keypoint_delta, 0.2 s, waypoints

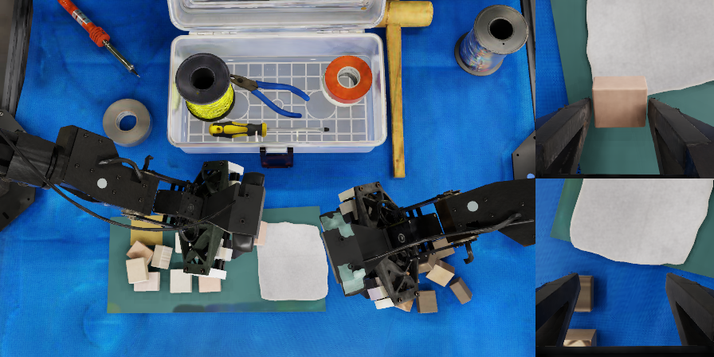R 100 713 37, -47 87 -15, -29 0 96, 56. L -30 732 74, 58 81 -13, -15 -5 -99, 33. Camera 785, -1 98 20, 100 1 0

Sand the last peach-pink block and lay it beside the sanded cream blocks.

R533474498506500492497500501 L504483493490513535479510470
